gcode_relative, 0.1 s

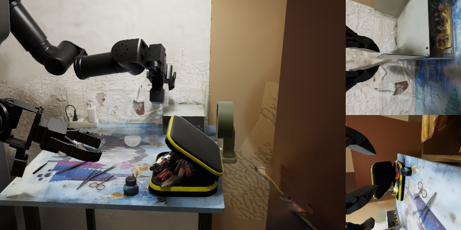R 374 -138 136, 89 17 -42, -19 98 1, 75. L 533 379 171, 10 81 -57, -99 12 0, 32. Camera 543 -989 515, 1 95 -32, 100 -2 0

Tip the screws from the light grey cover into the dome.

T1 G91 G1 X0.0 Y0.0 Z0.0 A0.0 B0.0 C0.0 S75.3
T2 G91 G1 X-4.8 Y-10.9 Z12.2 A-1.0 B0.1 C-3.6 S33.2
